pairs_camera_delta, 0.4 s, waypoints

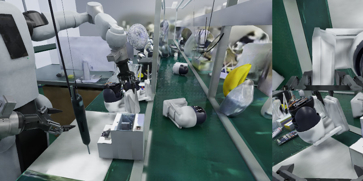R -277 114 633, 52 7 85, 72 50 -48, 102. L -30 10 843, 23 87 43, -90 3 43, 38. Camera 517, 0 -92 -39

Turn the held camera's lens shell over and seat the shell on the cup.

R: position x=+28 y=-66 z=+72 rotation rx=-1.7 ry=-7.4 rz=-3.6 | L: position x=-36 y=+35 z=-39 rotation rx=+0.7 ry=+7.5 rz=+2.7 grip=-38
